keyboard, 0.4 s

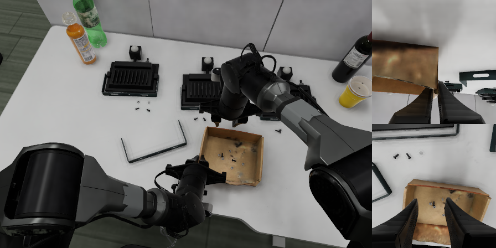R 104 596 312, -1 100 5, 100 1 -7, 36. L 36 655 225, 18 68 71, -98 8 18, 6. Camera 705, 0 89 45, 100 0 0

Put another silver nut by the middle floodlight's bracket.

R> d20 f54 s69 k2 e12 l1 L> x3
